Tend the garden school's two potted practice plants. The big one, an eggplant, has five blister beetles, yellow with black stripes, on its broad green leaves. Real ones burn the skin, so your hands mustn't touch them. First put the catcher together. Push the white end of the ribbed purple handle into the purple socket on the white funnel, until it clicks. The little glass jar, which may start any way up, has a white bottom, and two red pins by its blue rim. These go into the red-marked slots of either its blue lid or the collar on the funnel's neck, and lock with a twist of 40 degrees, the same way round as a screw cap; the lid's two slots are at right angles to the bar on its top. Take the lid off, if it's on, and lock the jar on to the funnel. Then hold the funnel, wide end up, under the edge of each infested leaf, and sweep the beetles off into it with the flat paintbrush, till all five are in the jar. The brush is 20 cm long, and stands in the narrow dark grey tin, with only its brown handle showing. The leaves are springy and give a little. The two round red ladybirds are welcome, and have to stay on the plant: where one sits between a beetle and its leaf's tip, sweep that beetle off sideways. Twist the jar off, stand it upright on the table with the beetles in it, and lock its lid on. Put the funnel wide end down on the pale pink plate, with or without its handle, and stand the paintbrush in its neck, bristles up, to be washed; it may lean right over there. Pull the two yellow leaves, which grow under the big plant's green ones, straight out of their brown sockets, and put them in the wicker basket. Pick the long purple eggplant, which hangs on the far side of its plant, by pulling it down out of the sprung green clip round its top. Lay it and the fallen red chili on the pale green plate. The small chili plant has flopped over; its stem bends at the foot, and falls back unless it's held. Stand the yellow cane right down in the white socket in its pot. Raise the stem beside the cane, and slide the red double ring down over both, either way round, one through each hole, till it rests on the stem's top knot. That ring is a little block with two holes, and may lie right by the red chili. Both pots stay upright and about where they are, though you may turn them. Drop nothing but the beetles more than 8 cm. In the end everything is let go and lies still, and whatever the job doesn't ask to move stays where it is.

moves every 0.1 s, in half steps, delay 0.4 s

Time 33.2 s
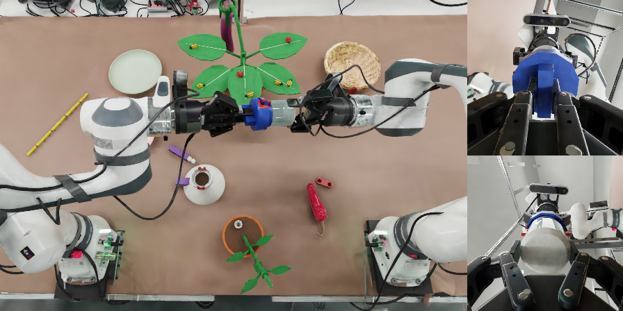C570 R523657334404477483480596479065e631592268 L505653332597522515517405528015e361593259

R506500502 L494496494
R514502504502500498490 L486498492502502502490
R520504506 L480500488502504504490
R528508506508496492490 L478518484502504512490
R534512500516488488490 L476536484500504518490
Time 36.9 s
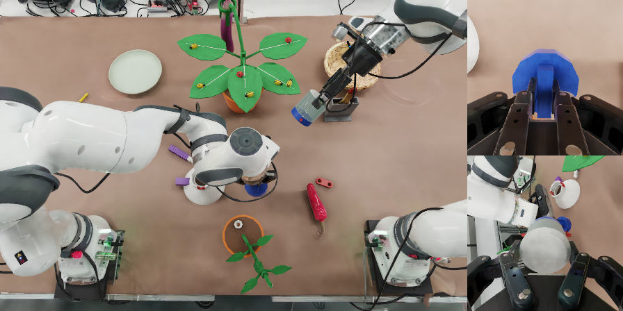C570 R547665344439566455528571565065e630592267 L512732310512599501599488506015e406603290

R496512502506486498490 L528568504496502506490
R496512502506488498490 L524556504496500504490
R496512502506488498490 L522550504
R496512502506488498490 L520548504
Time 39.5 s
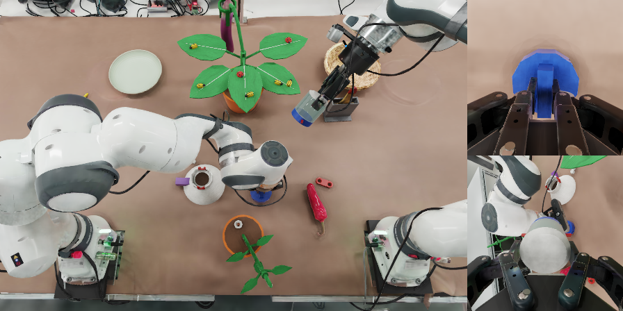C570 R547667345445571455525565572065e630592268 L518753309499600500600501503015e423618296

L502512498
L502510500
L502508500
L502506500
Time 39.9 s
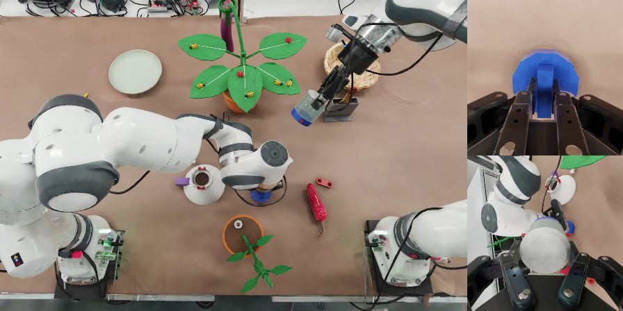C570 R547667345445570455525565572065e629592269 L518754309499600500600501503015e423618296

L502506500
L502506500
L502506500
L500506500
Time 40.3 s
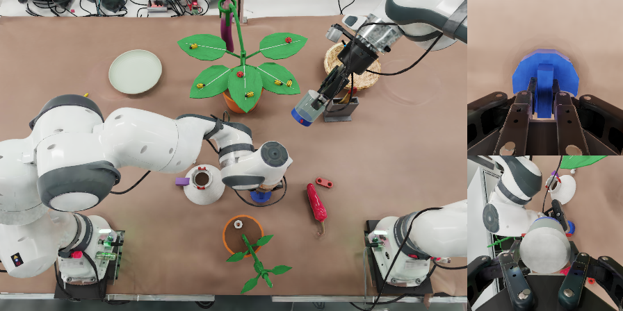C570 R547667345445570455525565572065e629592269 L518754309499600500600501503015e424618296

hold
hold
hold
L500502500500502500514
hold
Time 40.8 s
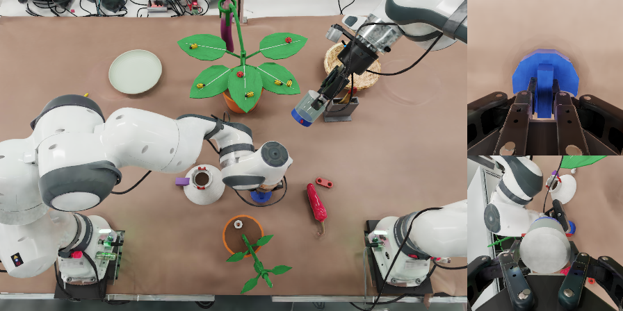C570 R547667345445570454525565572065e629592269 L519755309499600500600501503015e424619296

hold
L500502498500502500494
L500500498500500500489
L500500498500500500489
hold
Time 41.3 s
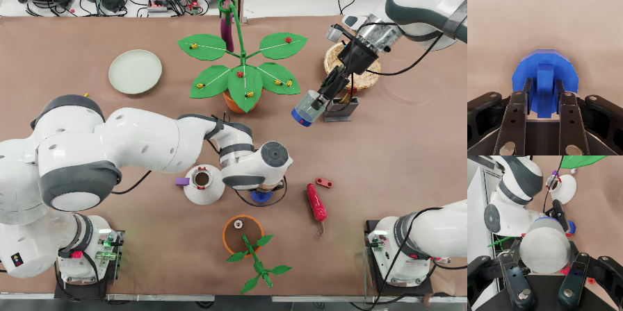C570 R547667345445570454525565572065e629592269 L519755309499600500600501503026e424619296

hold
hold
hold
hold
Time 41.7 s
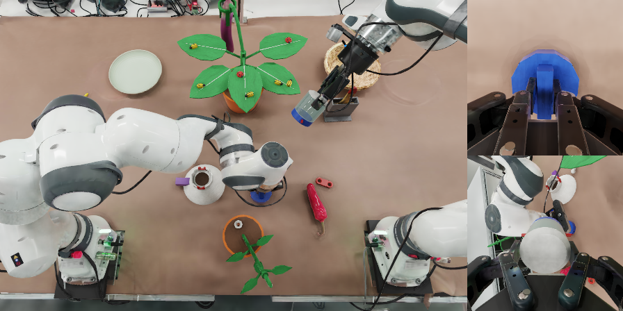C570 R547667345445570454525565571065e629592269 L519755309499600500600501503018e424619297

hold
hold
L500498500500500500515
L498498500500500500515
L498498500500500500514
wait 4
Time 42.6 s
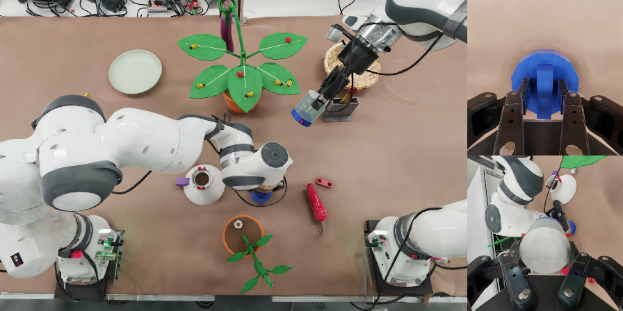C570 R547667345445570454525565571065e629592269 L519755309499600500600501503032e424619297

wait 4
L498498500500500500513
L498498500500500500513
L498498500500500500512
hold
hold
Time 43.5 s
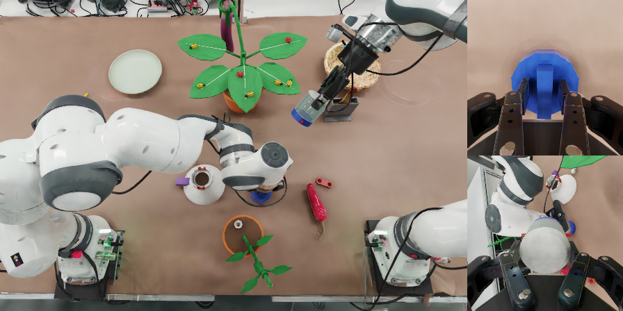C570 R547667345445570454525565571065e629592269 L519755309499600500600501503033e424619297

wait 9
L498492500
L498486500
L498470500
L498454500
L490434498498498502500
L480418496496496502500
L456410496492488500507
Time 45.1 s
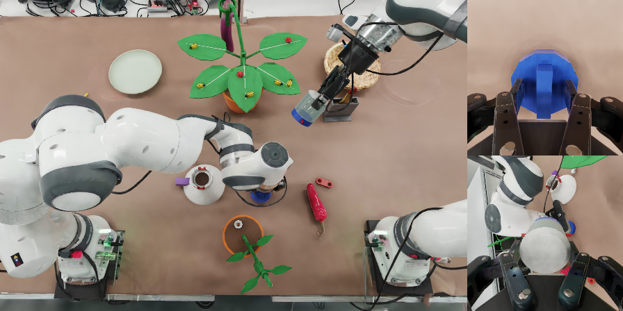C570 R547667345445570455524565572065e629592269 L519755309499600500600501503045e424619296

L432410496488480498507
L406424499486474498509
L390436499486470496500
L386446497486470496500
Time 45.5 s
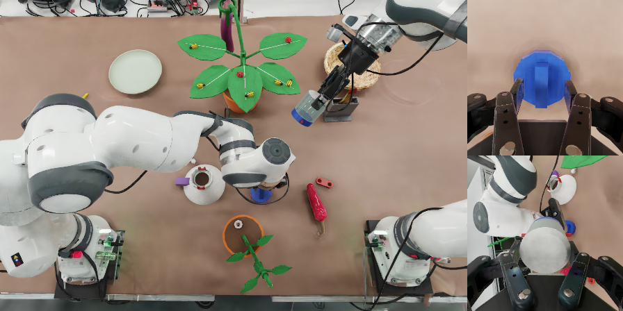C570 R547667345445570455524565572065e629592269 L520747310500600501600500503045e421615295

L390454499486470494500
L392460503488472492500
L396464509488472492500
L398468517490472492500
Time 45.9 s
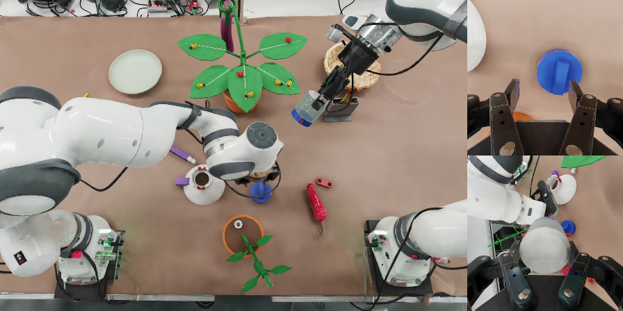C570 R547667345445570454525565572065e629592269 L510736312502600496599499516054e410606293

L400472525490474492500
L404474529490474490500
L406480535490476490500
L408482541492476492500
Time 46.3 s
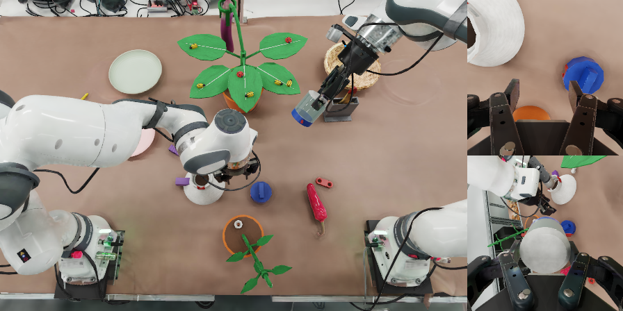C570 R547667345445570454525565572065e629592269 L495731314505600491595498531054e398599288

L408484547492476492500
L436486532494482492500
L436490532494484492500
L436492532494482492500
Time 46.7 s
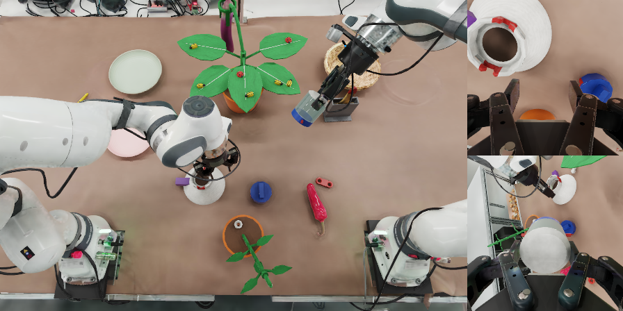C570 R547667345445570454525565572065e629592269 L482728319508599488590498544054e389595284

L428494539492478492500
L422502547492476490500
L418508549492474490500
L422514547492476490500
